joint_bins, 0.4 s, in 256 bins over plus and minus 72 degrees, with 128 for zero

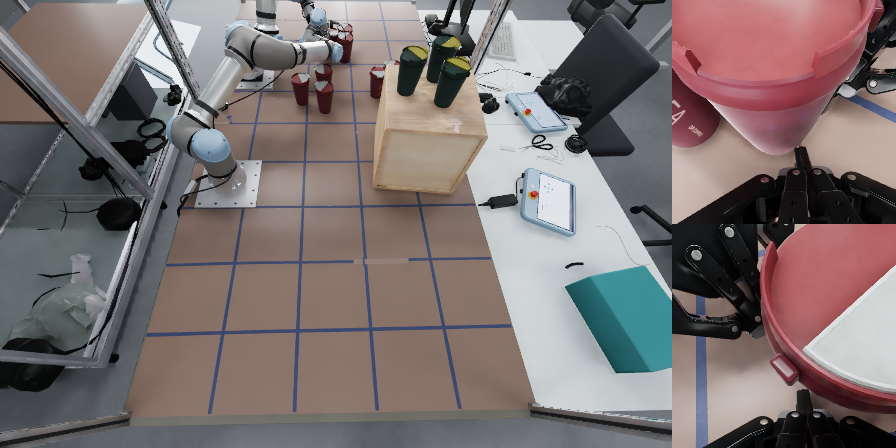R joints 145 -23 45 -139 -79 -21, 410 524 32, 10 49 -86, 98 -19 0, 0. L joints -23 -110 -126 -61 56 132, 400 587 29, 37 -55 -75, -83 -55 -1, 0. Camera 422 -1121 993, 2 48 -87, 100 -2 1

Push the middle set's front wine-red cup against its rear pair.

124 103 165 117 130 125 0 132 134 127 123 133 133 0
